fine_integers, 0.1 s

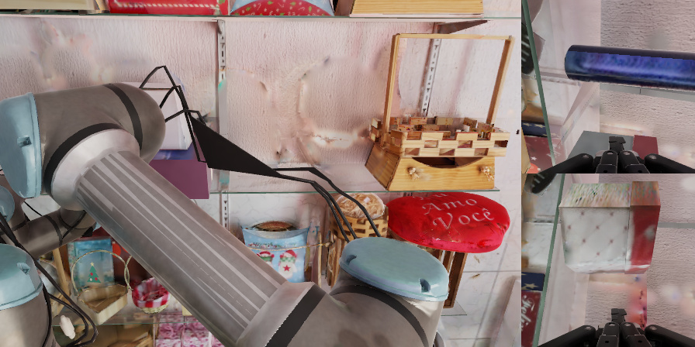R 556 462 83, 97 23 -9, 8 7 99, 0. L 556 718 75, 89 -41 -19, 22 2 98, 1. Camera -338 -59 421, 92 -5 -38, -5 -100 1
55599,46176,8283,11002,14770,12936,15,55606,71751,7467,14793,10625,7394,62

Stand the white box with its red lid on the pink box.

55914,46596,7681,10985,14722,12879,43,56273,71826,7244,14513,10692,7340,3
